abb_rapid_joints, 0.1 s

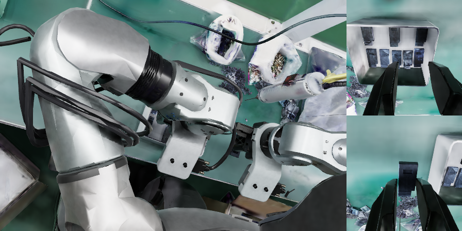R joints -91 -61 90 -35 -17 -7 70, 175 -87 90, -2 -1 -100, 2 100 -1, 18. L joints -98 52 -95 -35 9 4 -74, 175 51 93, -1 1 -100, 2 100 1, 33. Camera 72 229 689, 18 -28 -94, 28 -90 32
T_ROB_R: MoveAbsJ [-90.6,-61.4,90.2,-34.9,-16.9,-6.7,70.4], vmax, fine, tool0;
T_ROB_R: g_MoveTo 17.8;
T_ROB_L: MoveAbsJ [-97.7,51.6,-95.0,-34.9,9.4,4.0,-73.6], vmax, fine, tool0;
T_ROB_L: g_MoveTo 33.2;

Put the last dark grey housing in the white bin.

T_ROB_R: MoveAbsJ [-93.4,-41.8,87.6,-31.5,-13.1,8.8,76.8], vmax, fine, tool0;
T_ROB_R: g_MoveTo 11.8;
T_ROB_L: MoveAbsJ [-98.2,68.4,-97.2,-28.8,13.6,-21.6,-68.0], vmax, fine, tool0;
T_ROB_L: g_MoveTo 31.9;
